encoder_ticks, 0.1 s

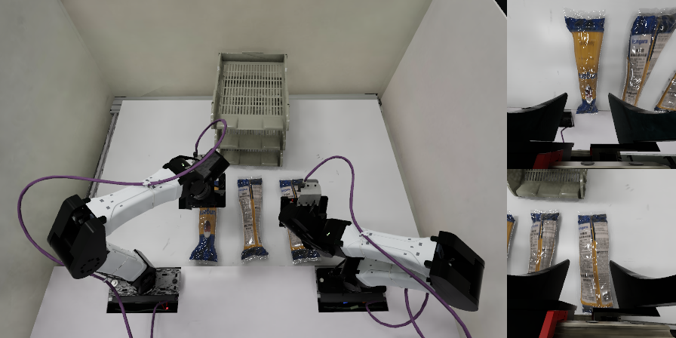R joints 60 59 22 -15 45 43, 202 -157 81, 83 4 -55, 2 -100 -4, 85. L joints -45 82 59 -52 -15 -43, 212 133 106, 34 2 -94, 3 -100 -1, 85. Camera -161 -12 944, 51 -1 -86, -1 -100 0
2732,2717,2303,1876,2557,2542,85,1541,2986,2720,1458,1875,1559,85

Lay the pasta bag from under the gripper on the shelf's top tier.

2742,2722,2297,1847,2568,2549,85,1537,2991,2734,1443,1877,1559,85
